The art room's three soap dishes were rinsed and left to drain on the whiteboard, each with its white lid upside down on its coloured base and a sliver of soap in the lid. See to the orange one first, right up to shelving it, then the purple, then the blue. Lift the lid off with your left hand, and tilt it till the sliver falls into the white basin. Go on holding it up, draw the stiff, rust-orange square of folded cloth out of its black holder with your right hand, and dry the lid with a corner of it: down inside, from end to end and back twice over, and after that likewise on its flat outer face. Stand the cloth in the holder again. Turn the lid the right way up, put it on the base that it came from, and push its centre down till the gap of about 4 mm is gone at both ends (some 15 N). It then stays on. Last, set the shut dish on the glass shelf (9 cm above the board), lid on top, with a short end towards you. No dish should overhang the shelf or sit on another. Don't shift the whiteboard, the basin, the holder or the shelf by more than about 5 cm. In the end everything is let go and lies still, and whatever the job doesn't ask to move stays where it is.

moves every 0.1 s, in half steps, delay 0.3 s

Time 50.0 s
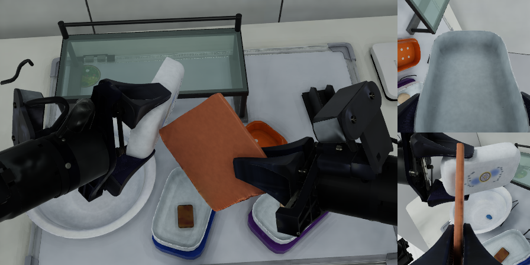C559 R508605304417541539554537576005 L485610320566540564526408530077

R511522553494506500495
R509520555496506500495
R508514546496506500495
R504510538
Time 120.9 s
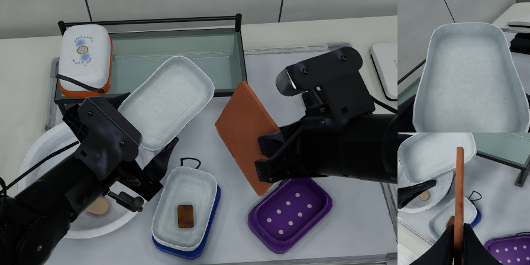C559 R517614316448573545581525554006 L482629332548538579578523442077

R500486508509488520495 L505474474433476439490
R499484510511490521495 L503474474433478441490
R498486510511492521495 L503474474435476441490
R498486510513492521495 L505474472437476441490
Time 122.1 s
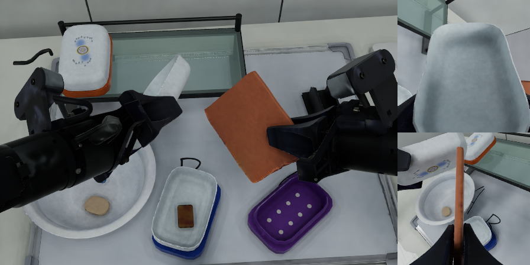C559 R518613319425551543563536568006 L486612322565546561553415508077

R490488507505498510495 L507500486475492473490
R482486509506498508495 L505504488481494481490
R480490509504500506495 L502506490489498489490
R479490511 L502510492492500496490
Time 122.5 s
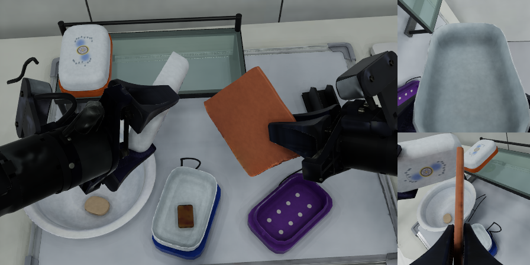C559 R519613319422545544561536570006 L487609320569540561532408524077

R485490511 L500510494
R490490509 L500510496
R494488510 L500510496
R494488508 L500510496
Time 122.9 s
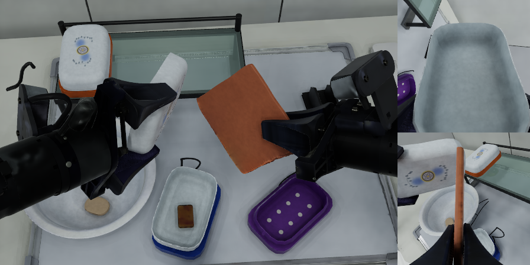C559 R516613320422544544561536571006 L487609320569539561527408528077

R494488508 L502508496
R494488508 L502506496
R496490508 L502502496
R498494504
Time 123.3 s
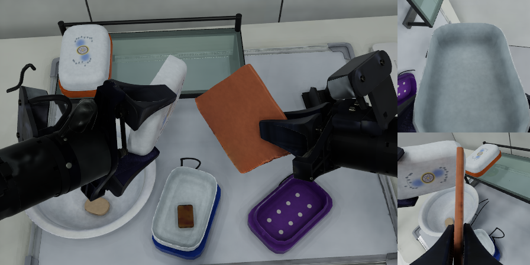C559 R516613320422544544561536571006 L487610320569540560527408529077

hold
hold
hold
R494500504
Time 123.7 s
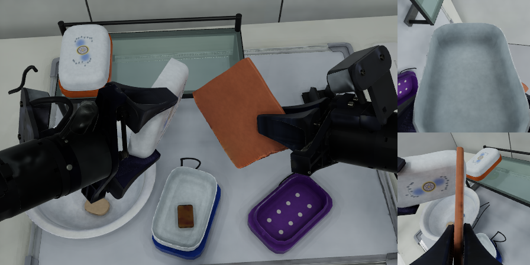C559 R515611321421543545560537571006 L487610319570540559527408529077

R490500505
R488500505498500502495
R488500505
R486498505
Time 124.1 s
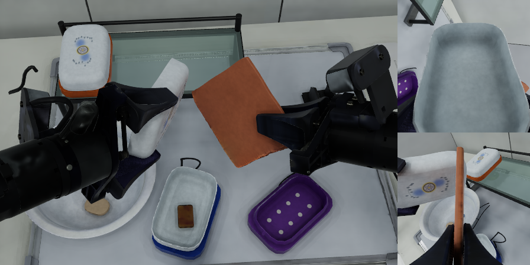C559 R515611321421543545560537571006 L487610319570540559527408529077

R488498503
R492500502
R496500500
hold
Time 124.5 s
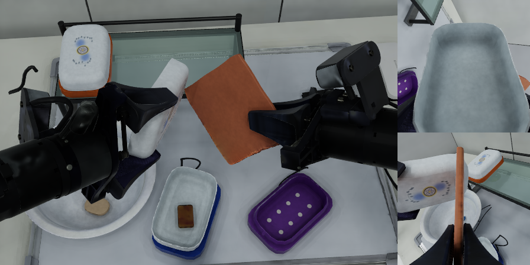C559 R513611322421542545560537571006 L487610319570540560527408530077

hold
hold
R498498492498498502495
R499494486
R494488466502494502495
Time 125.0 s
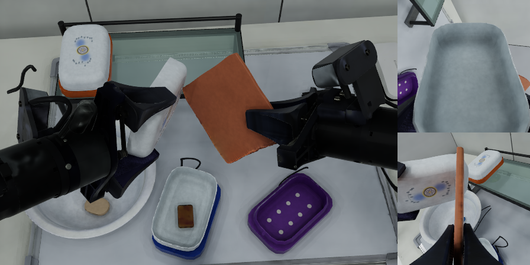C559 R512611323421542545560537571006 L487610319569540560527408530077

R491480447502492502495
R488474427504488502495
R486476419504488502495
R486478419504488500495
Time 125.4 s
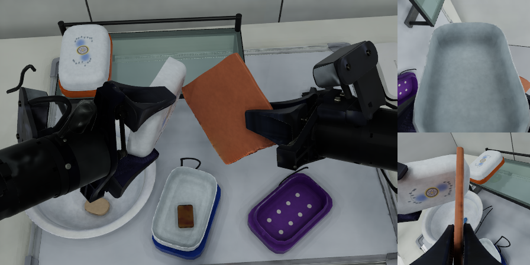C559 R511609320420541544559539571006 L487610319569540560527408530077

R488480425504488500495
R491486441502492500495
R494492456502492500495
R499500480500496498495
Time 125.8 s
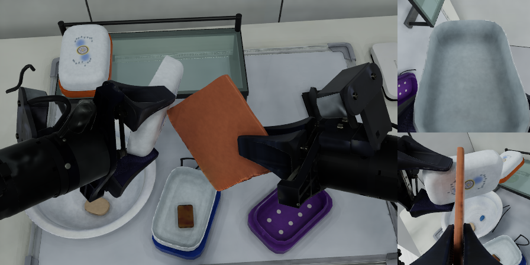C559 R509605308417539540554538575005 L487610320569540560527408529077

R504506498
R507514518500500498495
R510522537500502496495
R513528559498506496495
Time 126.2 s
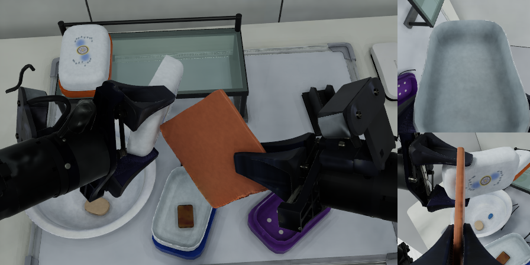C559 R508603305416538539553538576005 L487610320569540560527408529077

R517530569498508496495
R515526567498508496495
R513524563498506496495
R510518547
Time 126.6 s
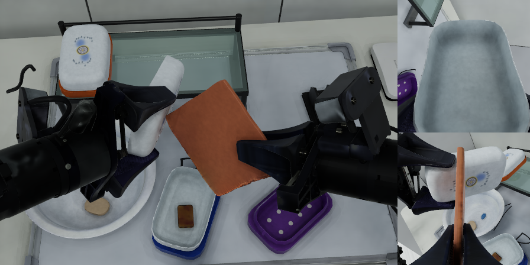C559 R509607313418540541556538573005 L487610319569540560527408529077

R508512534500502498495
R504504506
R503498488502498500495
R500490466502494500495
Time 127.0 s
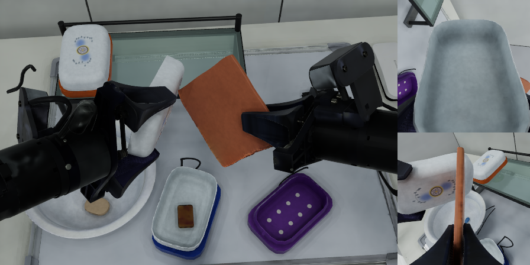C559 R511611322421542544560538570005 L487610319569540560527408529077

R497482448502492502495
R492480429502490502495
R490480419502488500495
R490480419504488500495
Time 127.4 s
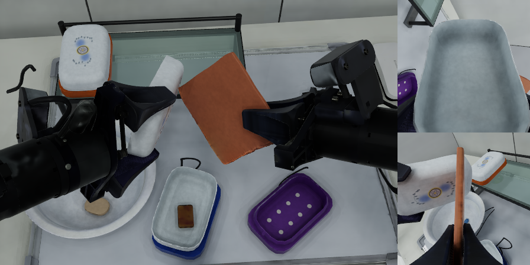C559 R511609320420541544559538572005 L487610319569540560527408529077

R490482425504490500495
R493488444502492500495
R496492458502494500495
R501500482
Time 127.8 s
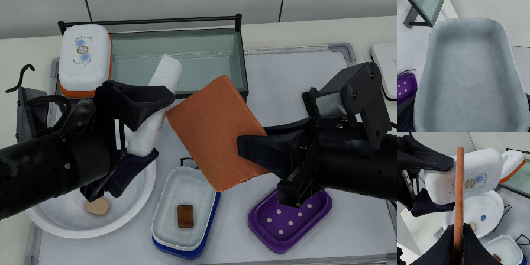C559 R508604308417539540554538575005 L486610320569540560527408529077

R502506498502498498495
R507514518500500496495
R510520537498504496495
R511526553496506496495
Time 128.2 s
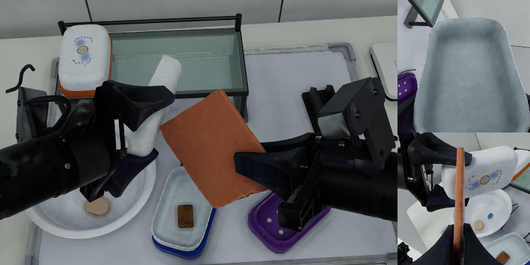C559 R508604305416538539553538576005 L487610320569540560527408529077

R511524557498506498495
R510520549
R508514538500502498495
R506510530
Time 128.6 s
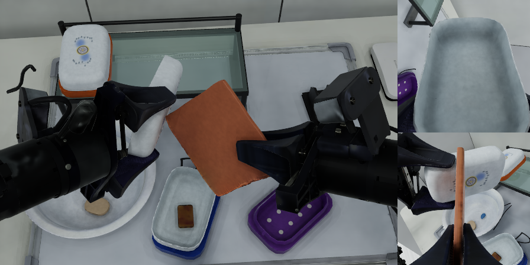C559 R509607312418540541556538573005 L487610319569540560527408529077

R505510524500502498495
R505508520
R505508518
R503504514
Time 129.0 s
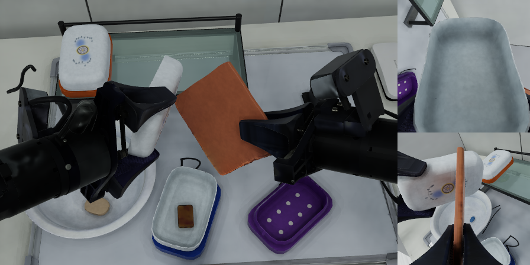C559 R510609319420541543558538572005 L487610319569540560527408529077

R503504512500500498495
R503504512
R503504514
R504504508
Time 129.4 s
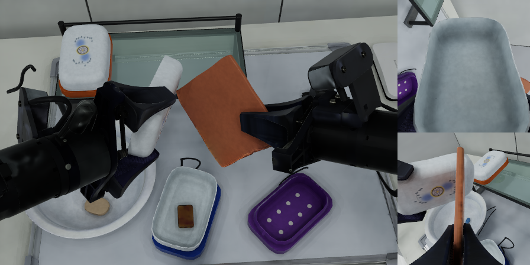C559 R511610321420541544559538571005 L487610319569540560527408529077

R504504504
R504502502
R504502502
R504502502
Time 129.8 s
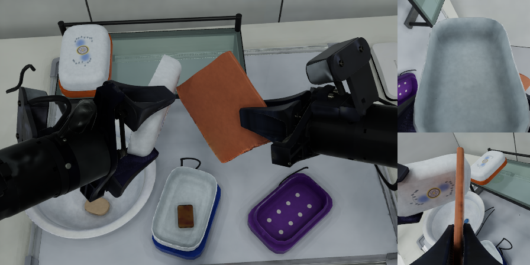C559 R511611323420542544559538571005 L487610320569540560527408529077

R504502502
hold
hold
hold
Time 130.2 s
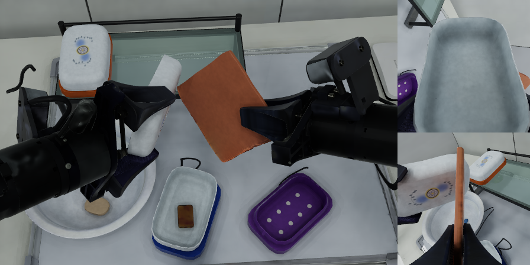C559 R511611323421542544560538571005 L487610319569540560527408529077

hold
R499498490
R497494482
R494488462502496502495
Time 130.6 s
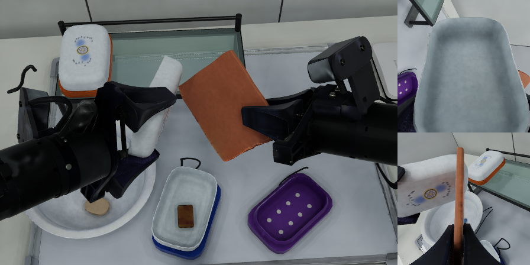C559 R511611323421542544559538571005 L487610319569540560527408529077

R493482444502494502495
R492480429502492502495
R490478421502492502495
R490478423502492502495
R490480429504492500495
R493486448502494500495
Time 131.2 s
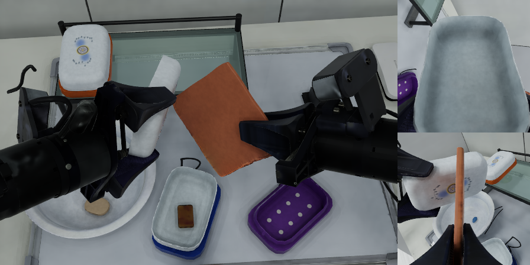C559 R509607313418540541555538574005 L487610319569540560527408530077

R494490460
R497498484
R500502498
R501510520500502500495
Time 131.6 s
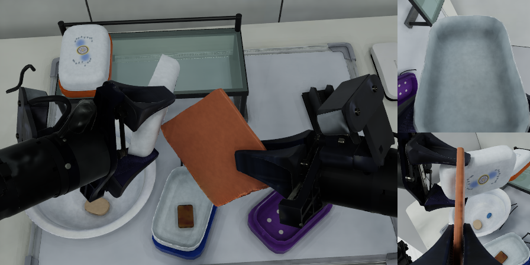C559 R508604305416539538553538576005 L487610319569540560527408529077

R504516538498504498495
R505522556498508498495
R505522562498508498495
R505516552500506498495
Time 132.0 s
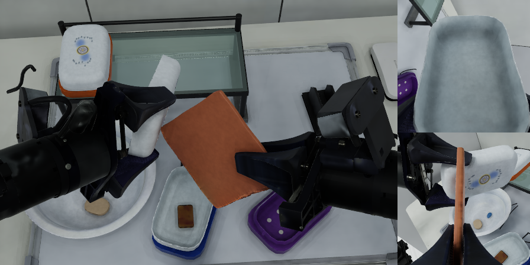C559 R508605307417540539553538576005 L487610320569540560527408529077

R504512544500506500495
R502508536
R502508530500504500495
R503506526
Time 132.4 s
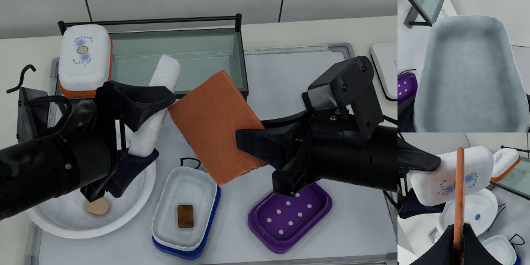C559 R509609316419541542557538573005 L487610319569540560527408529077

R501504522500504500495
R501502516
R501502514
R501504518500504500495
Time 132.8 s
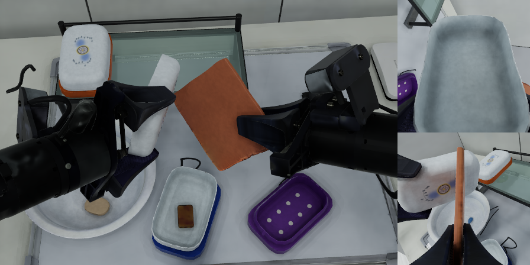C559 R510610320420541543558538572005 L487610320569540560527408529077

R501504518
R501502514
R501500510
R500498506
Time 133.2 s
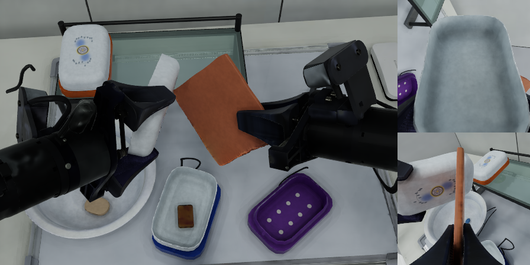C559 R510611322420542543559538571005 L487610320569540560527408529077

R500498506
R502498506
R502498504
R500498504
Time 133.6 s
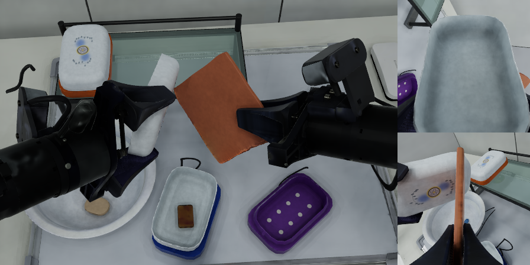C559 R510611323420542544559538571005 L487610320569540561527408529077

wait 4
R510500499
R520504495
R544514502496506494495 L502502500496500496490
R560528505495508488495 L500504504490496494490
R577550532485516473495 L498508510479490485490
R585568558480526463495 L497514514469484478490
R592576583476534457495 L499518514461482474490
R597578595476538455495 L497516516457480472490
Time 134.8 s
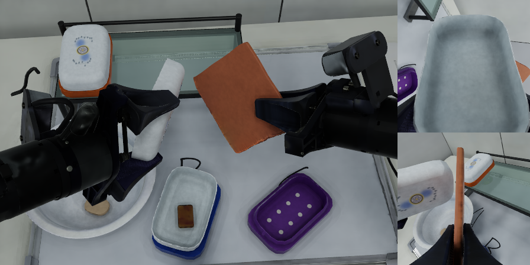C559 R518613327425545549565537566005 L488610318571540558525409533077

R601576601478540455495 L497514516457478472490
R601572601480540455495 L499512518457478472490
R595566593482538459495 L499508518461480472490
R592562587484536461495 L499508518463482474490
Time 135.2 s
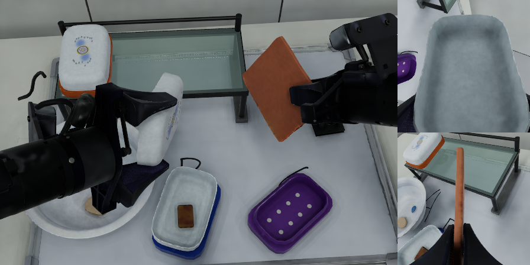C559 R532624342448567553584527548005 L488614319572544554509417554077

R579552570488530467495 L499504516469484478490
R569546556490526469495 L497502514473484481490
R556540539491520476495 L497500514481486485490
R547538530493516480495 L497500514485488487490
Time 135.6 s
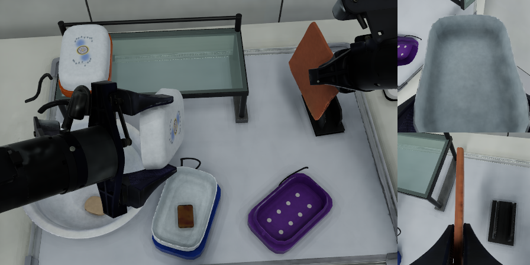C559 R545634358474580554595513527005 L489616320573545551495429570077

R533550518495512486495 L495500514488490491490
R526562509497508490495 L495498514492492494490
R518574505498504494495 L495496514496494496490
R512584499 L495496514
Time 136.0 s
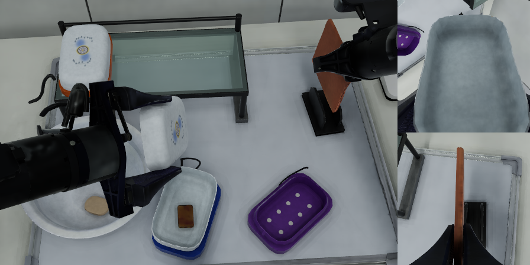C559 R552641364487584552598504518005 L489617320573546550487437576077

R510578497 L495496514
R510570497 L495496512
R510548497 L496496510
R510532497 L498496508
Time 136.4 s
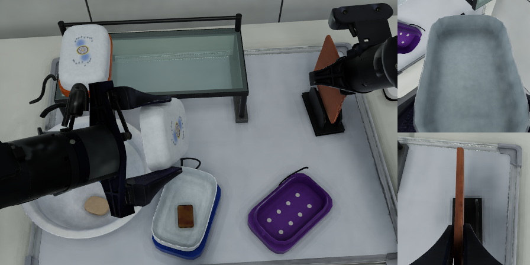C559 R553653365489585552599503516005 L489617320573546550486438577077

R510518495 L498498506
R508510494
R508508492
R508508492
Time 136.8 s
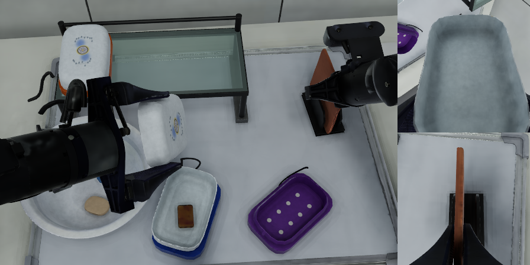C559 R553658365489584552599503516005 L489617321573545551485438577077

R508508492
R508508492
R508508494
R506504496
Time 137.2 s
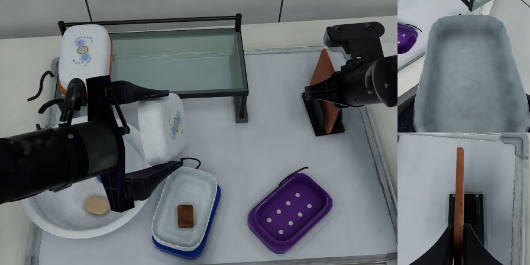C559 R553658365489585552599503516005 L489617322573545551484438577077

hold
hold
hold
hold
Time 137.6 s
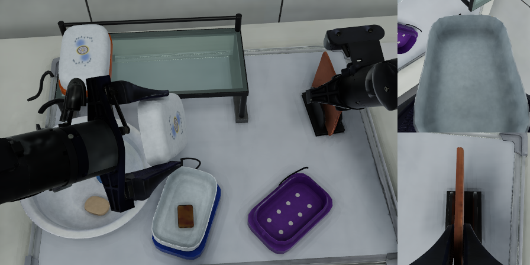C559 R553659365490585552599502516005 L489617322573545551484438577077

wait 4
R500500498500500500525
R500500498500500500525
R498500500500500500518
R496494504
